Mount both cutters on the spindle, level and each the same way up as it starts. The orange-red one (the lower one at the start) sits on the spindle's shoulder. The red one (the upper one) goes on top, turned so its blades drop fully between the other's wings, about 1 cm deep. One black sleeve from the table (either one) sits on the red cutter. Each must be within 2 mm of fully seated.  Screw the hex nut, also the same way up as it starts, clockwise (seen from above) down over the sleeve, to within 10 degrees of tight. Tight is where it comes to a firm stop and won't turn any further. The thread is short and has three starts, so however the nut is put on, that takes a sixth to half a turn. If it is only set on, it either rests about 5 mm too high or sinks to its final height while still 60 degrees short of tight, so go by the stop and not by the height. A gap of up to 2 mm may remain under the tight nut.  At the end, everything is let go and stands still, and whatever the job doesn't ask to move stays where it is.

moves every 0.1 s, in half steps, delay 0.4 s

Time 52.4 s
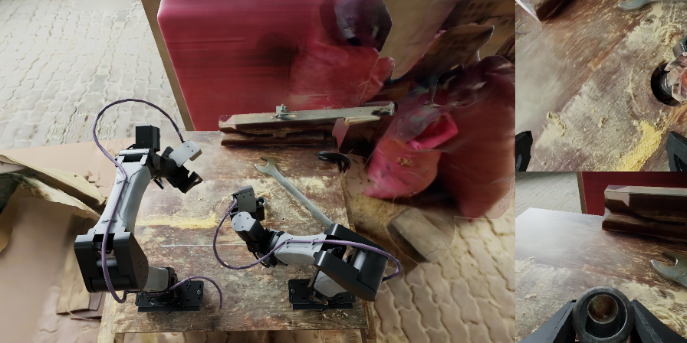C561 R489709345473532591595498530035 L450699364545581538565500424090

R500536498496496496490
R500534498
R500532498496496496490
R500532498
R502532496
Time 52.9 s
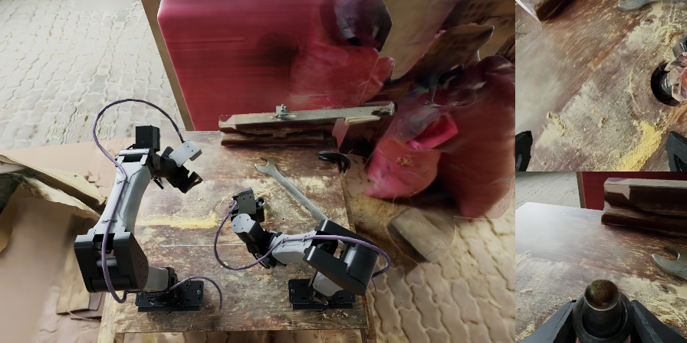C561 R489713345473533590595497530035 L450699364545581538565500424090

R502532496
R502532496
R502534498
R502532496
R502526496
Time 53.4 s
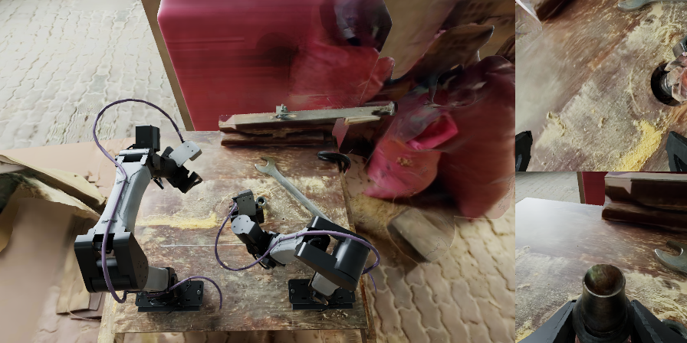C561 R489717345473533590595497530035 L450699364545581538565500424090

R502518496
R502518496
R502518496
R502518496
R502516496
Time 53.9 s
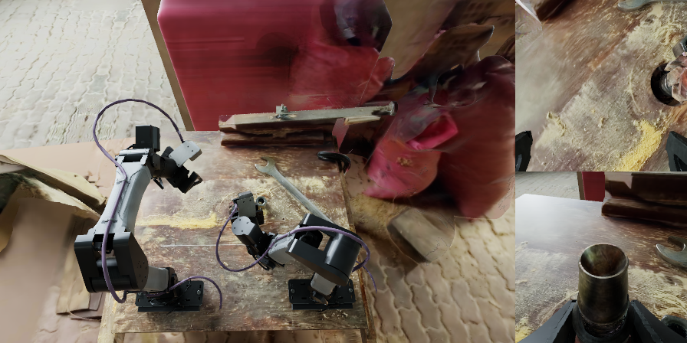C561 R489719345473533590595497530035 L450699364545581538565500424090

R502514496
R502512496498498496490
R502512496498498494490
R502510498498498494490
R502508498
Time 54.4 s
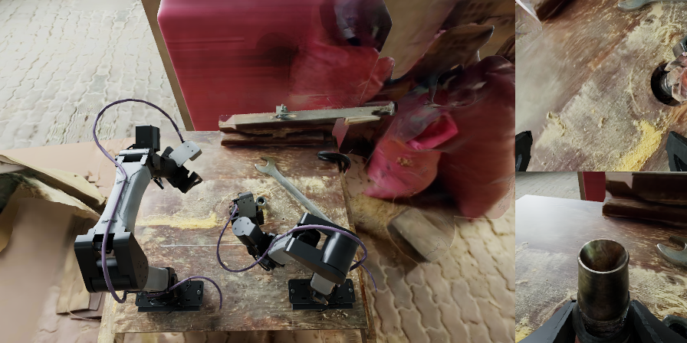C561 R488720345472533590595498530035 L450699364545581538565500424090

R502508496
R502508498498500496527
R502508498498500498527
R502506498498500498524
R498496502
